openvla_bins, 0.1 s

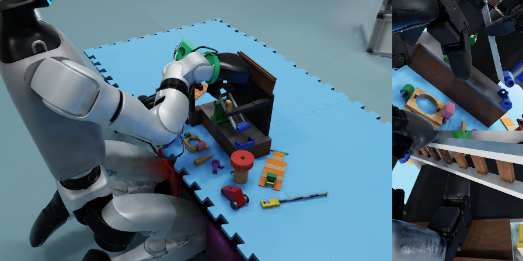R 67 -93 951, 3 70 71, 76 -48 44, 32, tips 5 66 126, 2 107 119, -42 46 51. L -46 -2 949, 69 71 -16, -70 71 10, 51, tips -8 -57 130, -9 -116 125, -46 -48 60. Camera 655, 0 -79 -62

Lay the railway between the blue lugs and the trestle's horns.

128 129 128 126 129 131 0 128 128 128 128 128 128 128 128 128 128 128 128 128 128 128 151 128 128 128 128 128 128 128 128 128
